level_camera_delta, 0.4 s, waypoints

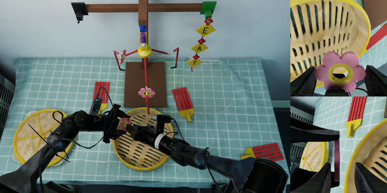R -60 795 233, -75 44 50, 59 78 20, 27. L -90 793 247, 58 79 21, 31 -45 84, 56. Camera 949, -1 91 41, 100 1 0

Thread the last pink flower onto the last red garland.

R497494502501500502499 L500500500500500500489
